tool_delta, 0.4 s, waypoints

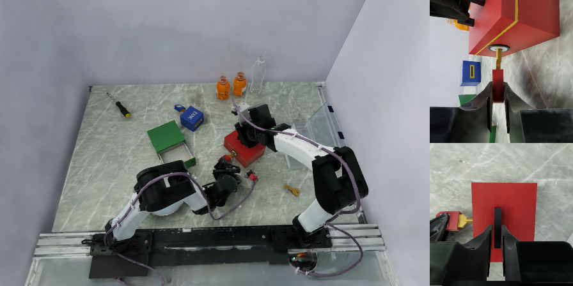R 117 854 536, -38 75 54, 78 -5 62, 10. L 42 914 471, 32 24 92, 33 88 -34, 14. Camera 952, 0 85 52, 100 0 0

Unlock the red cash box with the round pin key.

R498484504506500499490 L499497499502500510486
